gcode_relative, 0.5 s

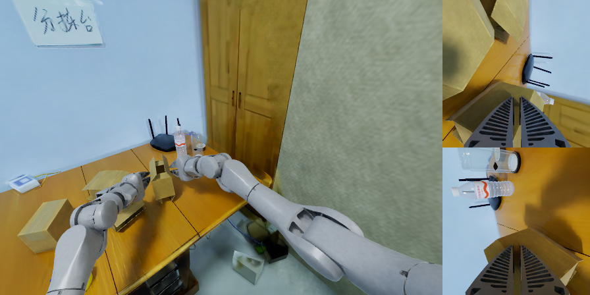R 704 253 142, 58 65 -49, -49 -20 -85, 11. L 659 356 138, 92 0 -38, 38 16 91, 11. Base. Camera 48 24 652, 85 0 -52, 0 -100 -1

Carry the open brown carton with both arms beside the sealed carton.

T1 G91 G1 X2.5 Y-3.0 Z22.8 A-0.1 B0.1 C-0.6 S11.5
T2 G91 G1 X-2.0 Y4.6 Z20.6 A0.3 B0.5 C0.6 S12.3
